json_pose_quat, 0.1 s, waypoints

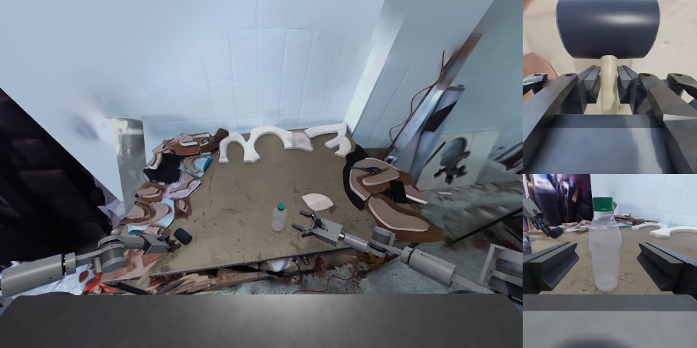R 531 -181 175, 54 82 -21, 84 -55 1, 73. L 455 449 37, 33 -23 -92, -56 -83 1, 20. Base. Camera 106 2 950, 69 -1 -73, 0 -100 0
{"right": {"position": [0.531, -0.181, 0.175], "rotation": [0.298, -0.682, -0.372, -0.556], "gripper": 0.073}, "left": {"position": [0.455, 0.449, 0.037], "rotation": [0.064, 0.937, -0.283, 0.194], "gripper": 0.020}, "base": [0.000, 0.000, 0.000]}

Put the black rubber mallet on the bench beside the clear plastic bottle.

{"right": {"rotation": [0.304, -0.681, -0.373, -0.551], "gripper": 0.074}, "left": {"position": [0.456, 0.449, 0.068], "rotation": [0.062, 0.936, -0.285, 0.196], "gripper": 0.000}}
